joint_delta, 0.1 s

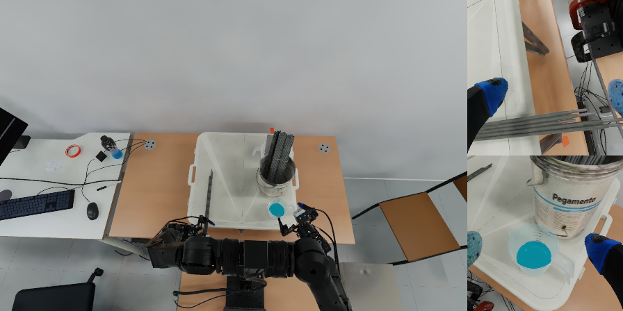R joints -44 30 12 115 16 25 -1, 222 -160 193, 80 45 -40, 52 -85 7, 93. L joints -9 -49 60 53 31 -11 -50, 140 175 9, 8 -73 -68, -92 20 -32, 92. Camera -81 45 1240, 47 3 -88, 4 -100 -1

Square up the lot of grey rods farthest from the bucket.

L441534505442516472469501
